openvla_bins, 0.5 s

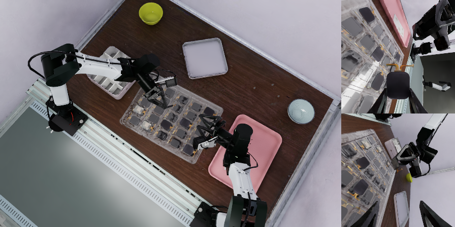R 117 34 1056, -73 -53 43, 6 -67 -74, 64. L -25 -34 1116, 61 77 19, -1 25 -97, 33. Camera 1175, 0 -28 -96

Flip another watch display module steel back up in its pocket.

97 100 131 182 121 99 173 136 127 112 65 119 103 72
